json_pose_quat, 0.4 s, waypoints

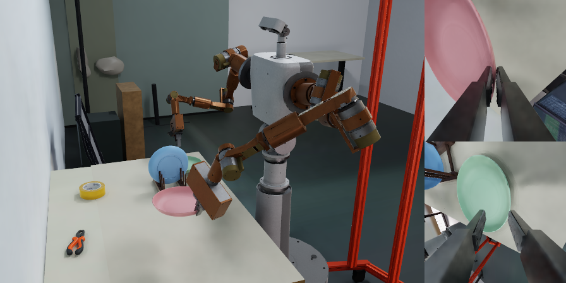R 271 -497 90, 9 54 -84, -4 -84 -54, 26. L 479 461 231, 15 -47 -87, -26 83 -49, 3. Camera 854 1612 906, -32 -88 -34, -94 35 0
{"right": {"position": [0.271, -0.497, 0.090], "rotation": [0.283, -0.958, 0.030, -0.036], "gripper": 0.026}, "left": {"position": [0.479, 0.461, 0.231], "rotation": [0.039, -0.148, 0.956, -0.251], "gripper": 0.003}}

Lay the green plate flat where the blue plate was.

{"right": {"position": [0.266, -0.515, 0.078], "rotation": [0.261, -0.964, 0.044, -0.013]}, "left": {"position": [0.480, 0.460, 0.233], "rotation": [0.037, -0.147, 0.956, -0.250], "gripper": 0.000}}
